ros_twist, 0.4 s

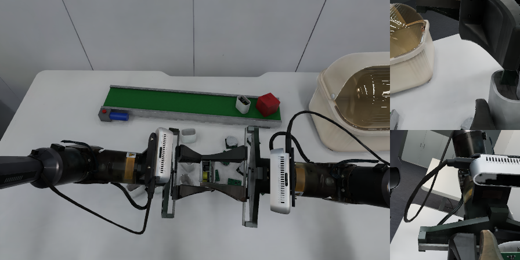R 177 9 289, 8 100 2, 93 -8 36, 37. L 196 8 234, 1 -98 -22, -96 5 -26, 46. Camera -13 33 677, 58 0 -82, -1 -100 0

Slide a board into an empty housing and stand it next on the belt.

right_twist: {linear: {x: -0.008, y: -0.034, z: 0.029}, angular: {x: 0.03, y: 0.01, z: -0.02}}
right_gripper: {position: 0.052}
left_twist: {linear: {x: 0.046, y: -0.012, z: -0.014}, angular: {x: 0.04, y: 0.06, z: 0.05}}
left_gripper: {position: 0.001}
